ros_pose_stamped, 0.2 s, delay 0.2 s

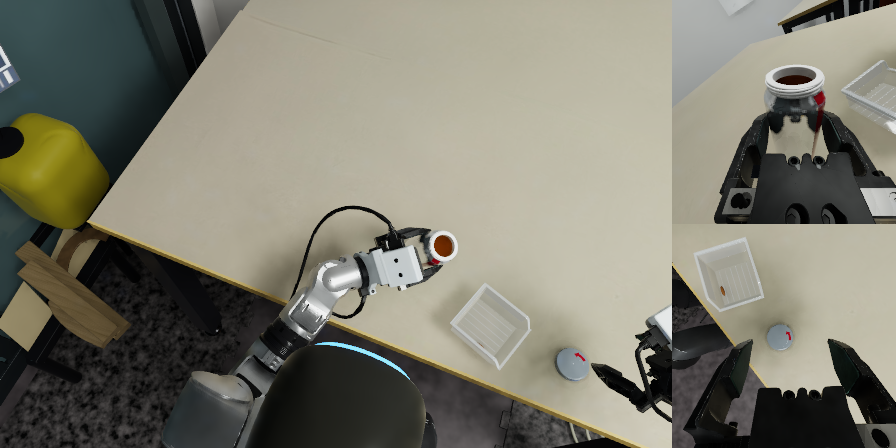R 294 -314 113, 41 51 -75, 77 -64 -1, 81. L 355 -22 99, 69 -70 -18, -71 -60 -36, 53. Camera -12 -2 827, 43 16 -89, 37 -93 1
right_pose: {position: {x: 0.2936, y: -0.3143, z: 0.1131}, orientation: {x: -0.848, y: -0.395, z: -0.316, w: 0.155}}
right_gripper: {position: 0.0806}
left_pose: {position: {x: 0.3545, y: -0.0219, z: 0.0991}, orientation: {x: 0.639, y: -0.425, z: 0.628, w: 0.132}}
left_gripper: {position: 0.0526}

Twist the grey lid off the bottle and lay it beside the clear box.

right_pose: {position: {x: 0.2938, y: -0.3142, z: 0.1129}, orientation: {x: -0.848, y: -0.395, z: -0.316, w: 0.155}}
right_gripper: {position: 0.0810}
left_pose: {position: {x: 0.3492, y: -0.0150, z: 0.0820}, orientation: {x: 0.671, y: -0.310, z: 0.631, w: 0.235}}
left_gripper: {position: 0.0119}
